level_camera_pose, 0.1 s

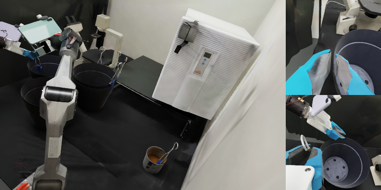R -375 483 841, -65 55 53, 49 -23 84, 5. L -457 601 1031, 43 49 76, 90 -18 -40, 2. Camera 775, 16 55 82, 96 -28 0
R406621460435555553549477584005 L386650508543549576590482460002

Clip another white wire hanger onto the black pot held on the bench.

R406623460436557552549478584000 L386650508543549576590482460000
